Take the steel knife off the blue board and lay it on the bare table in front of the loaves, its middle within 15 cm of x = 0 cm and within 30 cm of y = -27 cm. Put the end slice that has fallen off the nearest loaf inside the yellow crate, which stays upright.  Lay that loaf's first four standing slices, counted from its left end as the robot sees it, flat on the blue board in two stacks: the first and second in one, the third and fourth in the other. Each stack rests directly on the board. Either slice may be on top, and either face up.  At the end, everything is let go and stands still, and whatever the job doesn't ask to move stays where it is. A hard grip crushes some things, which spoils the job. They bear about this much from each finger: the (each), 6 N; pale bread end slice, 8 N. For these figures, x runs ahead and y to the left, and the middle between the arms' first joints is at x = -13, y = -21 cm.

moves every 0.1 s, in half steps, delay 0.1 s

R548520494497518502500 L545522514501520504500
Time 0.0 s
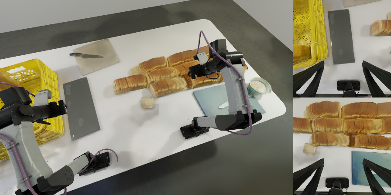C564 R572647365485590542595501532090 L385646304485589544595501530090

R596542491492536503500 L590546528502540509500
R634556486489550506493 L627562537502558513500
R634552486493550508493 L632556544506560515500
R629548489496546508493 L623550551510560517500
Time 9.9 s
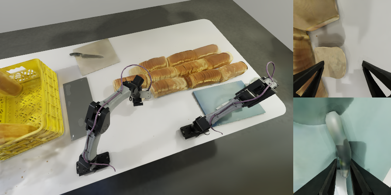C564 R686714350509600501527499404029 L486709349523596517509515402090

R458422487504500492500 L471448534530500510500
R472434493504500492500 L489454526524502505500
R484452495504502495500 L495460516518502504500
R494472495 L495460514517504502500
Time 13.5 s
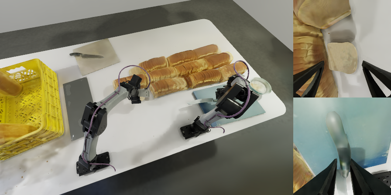C564 R626703344511599499502498400028 L485706355523593530505529405090

R360504482501518494500 L518520507501506494500
R358506476499510496500 L514524505
R357508472498502497500 L511526504
R359508468496498495500 L508530501
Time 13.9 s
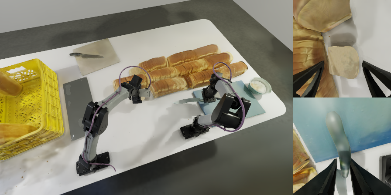C564 R601704344512599502505501400028 L487708357525592530504530405090

R363510467496492495500 L506532501
R368514466496488495500 L503534500
R392524468496492495500 L502532503
R414532474495496494500 L502528506
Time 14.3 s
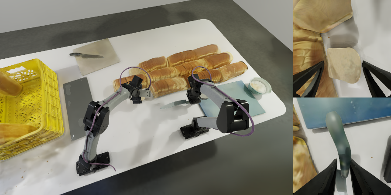C564 R576705341511599504522502402028 L487711357525592531504531405090

R433546480495500494500 L501524512
R436554488498500494500 L500516517
R447552492502498496500 L502508519494502499500
R458548497 L499504518492502499500
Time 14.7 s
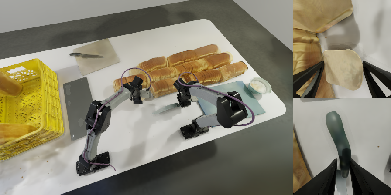C564 R564712338513599501526498404028 L488714359525592529503530405090

R477544499 L497508510484502499500
R493542500 L491514502477500499500
R503530498 L486518495473500500500
R506518498 L486520488471500501500
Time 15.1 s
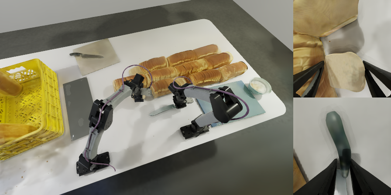C564 R561718338513599502525499403028 L490713361527593524503524403090

R506510498500500497528 L486520481470500503500
R506508495499498496528 L487520475471500501500
R510508493498498494517 L486518471471500501500
R511506492498498494500 L486518468471500501500
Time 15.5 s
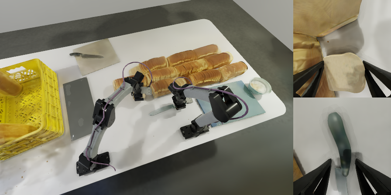C564 R560718339512599504525501403055 L490714361527595515502515401090

R511482492498498494500 L487516470472500503500
R508456494 L486518468472500503500
R503424498 L486518471477500502500
R494400505 L485516474481498502500
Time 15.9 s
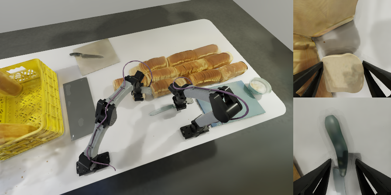C564 R561715338513599503525499403055 L490715359527596508502508400090

R498422501 L485514479486498501500
R508456491496500495500 L488512487488498501500
R515484484492502493500 L486512488490498500500
R512490489495502494500 L487512490491498502500
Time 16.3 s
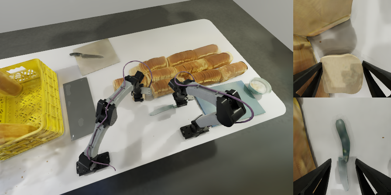C564 R559706340512599504526501403055 L490715358527596505502505400090

R506490495 L488512491493498500500
R504490499 L491512492494500502500
R501490502 L497510492
R500492503 L499506496
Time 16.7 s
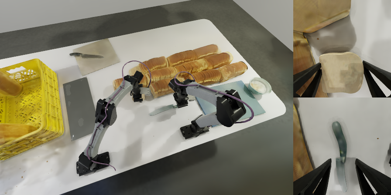C564 R560706339515599502525498403055 L488716357527596502503502400090

R500496503
L503498500
L502494503
L502494503
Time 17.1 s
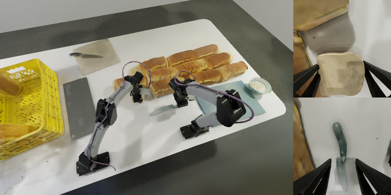C564 R560705339515599502525498403055 L488717356526596501503500400090

L502494503
L504494505
L502494503
L502496503
L501498502
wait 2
L501498502500500500494
L501498502500500500494
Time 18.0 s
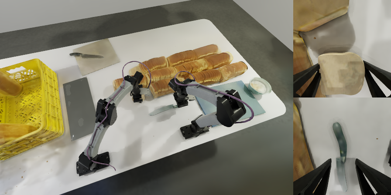C564 R560705339515599502525498403055 L488717356527596501502501400088

L500498503500500500492
L500502500500498500495
L499504498
L499504498
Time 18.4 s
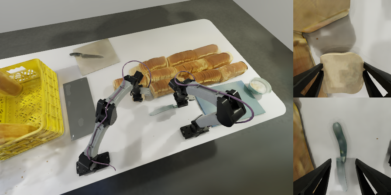C564 R560705339515599502525499403055 L488716357527596502502502400081

L498504497
L498504497
L492488489
L484472482
L478452474
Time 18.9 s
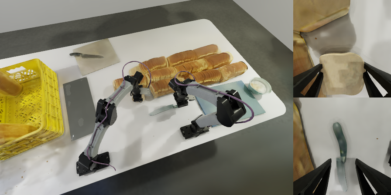C564 R560705339515599502525499403055 L488717356527596502502501400081

L476434471
L475422476
L478410484508500497500
L485418494509500496500
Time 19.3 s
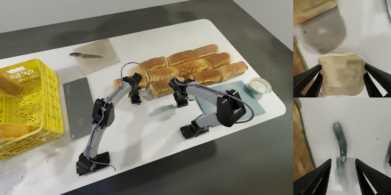C564 R560705339515599503525499403055 L484715351525597498503497400081

L494432502511502494500
L498450504509502496500
L500462503506502498500
L499460506508502497500
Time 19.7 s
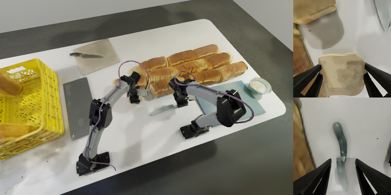C564 R560705339515599503525499403055 L483710350525597499503498400081

L499460506508502497500
L502460509509500496500
L502464509508500497500
L501478504
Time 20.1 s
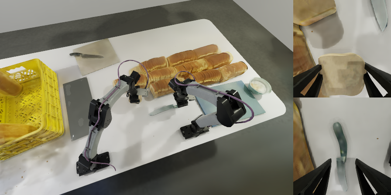C564 R560705339515599503525499403055 L483707350526597500503500400081

L500494503
L500504500
L500506500
L500506503
L501504502
L500504503
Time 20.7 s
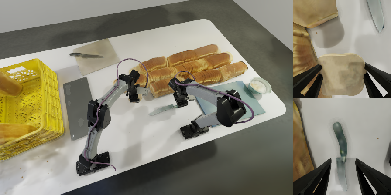C564 R560705339515599503525499403055 L483705350527596502503502400081

L500506500
L499508498
L499510498
L499508498
L499510498
L499508498
L499508498
L499508498
L499508498
L499508498
R482474506500494500500 L451476494502476499500
R464448512500488497500 L400442489505452496500
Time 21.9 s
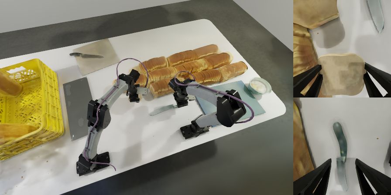C564 R560705339515599503525499403055 L483705350527596502503502400081

R447434519500466487500 L360400489509432496500
R449440515495450474500 L354350514525422494500
R457456512492436459500 L359338522532418493500
R462462516491426452500 L362360508526418495500
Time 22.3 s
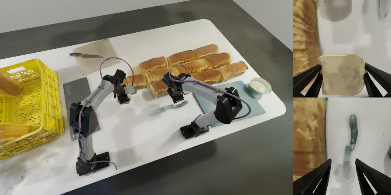C564 R546693345516598511546503411055 L457691347524596513539503408081

R463464520493418448500 L355388496519416496500
R461466524494416445500 L351402491516416495500
R460472527494414442500 L344406488517414492500
R460478530496412441500 L337404489520412493500
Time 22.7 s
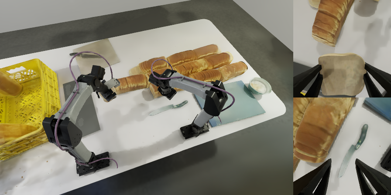C564 R534686350528594522578491438055 L434677346517594529573508432081

R458488531495412439500 L335408483521410492500
R454494532495412436500 L336416480521410492500
R451504534497416435508 L335426478521410492500
R451510534497418435508 L332430482524410492500
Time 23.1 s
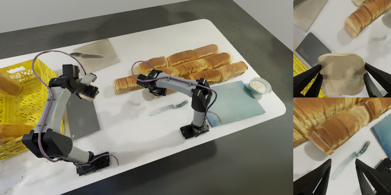C564 R523684354535587534592474471057 L409666344506591541594509467081

R455518533497422435515 L331436484527408493500
R457520537497424435511 L328434486534408495500
R467528537499434441513 L325430485538408497500
R474534539499442448508 L322426485540410500500
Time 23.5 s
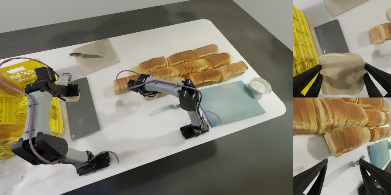C564 R513687359541576550584447510076 L378662339488588546598504519081

R487544542501462464500 L322428478536420505500
R492550546502478479500 L319432475532432509500
R502560546502488486500 L319450467526442511500
R513568548500494487500 L319468460518450511500
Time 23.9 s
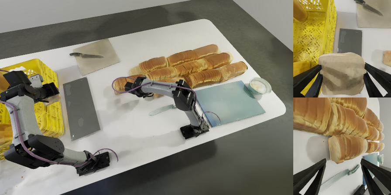C564 R509691363540572557576439523080 L350655332468582548583500555081

R516558535500498487500 L322478455513454510500
R511542522500498490500 L323474452512456513500
R507530510501498492500 L327482454511458512500
R509524506501498492500 L334496454508460511500
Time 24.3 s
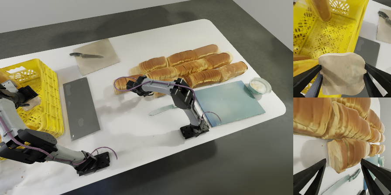C564 R510695368541572557575439524080 L322655323456580541568499573081

R514524505500500490500 L378550476498472497500
R512522503500500490500 L423598497485484484500
R511520502498500491500 L458634514479492471500
R508516501500500493500 L478650521475496466500
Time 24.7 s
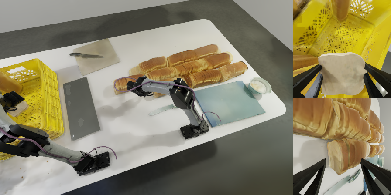C564 R511697368542571557574437524080 L305666319455583533559499581081

R506508501 L483642518477498469500
L489632516481498474500
L489620516485498484500
L488612517489498488500
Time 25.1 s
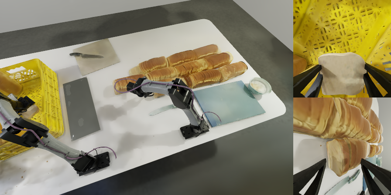C564 R512698368543569557572435524080 L302694321473594521558499581081

L488590517492498493500
L484568519
L488546517
L488532517503498508500
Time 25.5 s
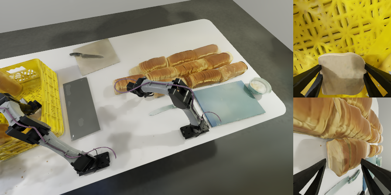C564 R512698368543569557572435524080 L301709321479596517558498581081

L491522514502498506500
L492508513502498506500
L491496514503498508510
L492496513502498506510
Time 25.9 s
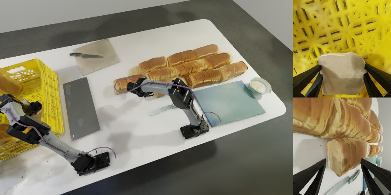C564 R512698368543569557572435524080 L301712322479596517558499581084

L495498514501498504506
L496496511
L504470505
L512446499
